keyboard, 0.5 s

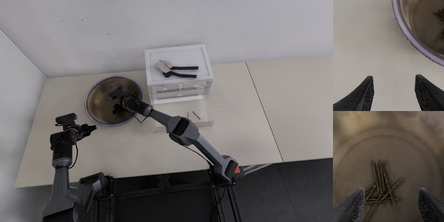R -267 881 506, -45 77 44, 70 0 72, 61. L -414 789 307, -19 86 48, 94 2 35, 45. Camera 988, -2 89 46, 100 2 0

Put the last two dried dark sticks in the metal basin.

R> d76 r39 s21 k3 e10 l4 z23
